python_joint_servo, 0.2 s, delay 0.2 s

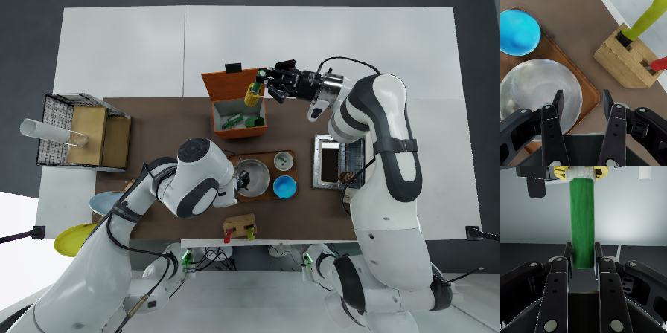R joints 32 28 -29 -78 105 112 83, 749 -50 434, 29 96 -6, -95 29 8, 24. L joints -3 4 -41 -104 -21 100 92, 385 17 244, -35 -24 -91, -79 60 14, 49. Camera 435 -17 874, 9 0 -100, 0 -100 0
right.servo_j([0.562, 0.492, -0.504, -1.357, 1.829, 1.954, 1.444])
right.gripper.move(0.024)
left.servo_j([-0.060, 0.078, -0.714, -1.809, -0.361, 1.739, 1.606])
left.gripper.move(0.049)

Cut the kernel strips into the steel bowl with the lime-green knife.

right.servo_j([0.562, 0.492, -0.504, -1.356, 1.829, 1.954, 1.444])
right.gripper.move(0.000)
left.servo_j([-0.079, 0.297, -0.814, -1.713, -0.439, 1.447, 2.042])
left.gripper.move(0.050)
